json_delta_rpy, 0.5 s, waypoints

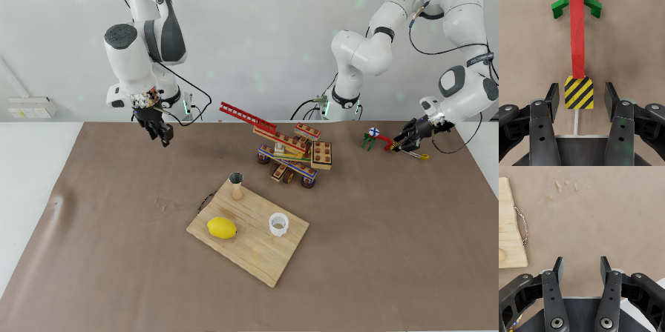R 445 -316 219, -1 0 -100, -60 -80 0, 50. L 317 537 40, -15 -37 -92, -94 33 2, 50. Camera 1043 -50 897, -59 1 -81, 1 100 1

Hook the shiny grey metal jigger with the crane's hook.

{"right": {"position": {"x": 0.0, "y": -0.4, "z": 0.2}, "rotation": {"roll": -0.2, "pitch": -0.2, "yaw": 0.4}}, "left": {"position": {"x": 2.1, "y": -5.4, "z": -9.2}, "rotation": {"roll": 0.2, "pitch": -0.2, "yaw": 0.5}, "grip": 0.11}}
